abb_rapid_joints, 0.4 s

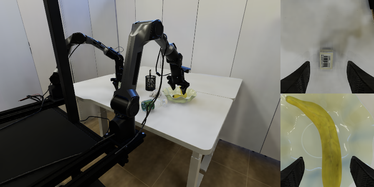R joints -1 109 -70 3 30 9, 447 -296 88, 45 3 -89, -16 -98 -12, 65. L joints -37 117 -79 2 55 -57, 316 80 36, 0 -1 -100, 33 -94 1, 53. Camera -314 -659 376, 70 62 -36, 66 -75 -1
T_ROB_R: MoveAbsJ [-0.9,109.3,-70.1,3.5,29.6,8.5], vmax, fine, tool0;
T_ROB_R: g_MoveTo 65.0;
T_ROB_L: MoveAbsJ [-37.1,117.0,-78.8,1.9,54.9,-57.1], vmax, fine, tool0;
T_ROB_L: g_MoveTo 52.9;

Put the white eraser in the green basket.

T_ROB_R: MoveAbsJ [0.7,98.5,-70.5,7.8,51.0,13.0], vmax, fine, tool0;
T_ROB_R: g_MoveTo 90.5;
T_ROB_L: MoveAbsJ [-36.7,120.1,-75.9,2.1,48.9,-57.3], vmax, fine, tool0;
T_ROB_L: g_MoveTo 51.6;
